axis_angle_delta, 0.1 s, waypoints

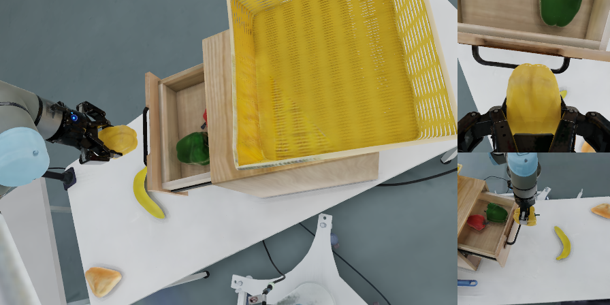R 497 309 343, 1 -1 -100, -95 -32 0, 61. Camera 350 -251 887, 20 43 -88, 9 -90 -42

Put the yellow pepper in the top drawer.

position: 6.4 -9.2 1.4; rotation: -0.04 0.01 1.00 16.6; gripper: 2.2
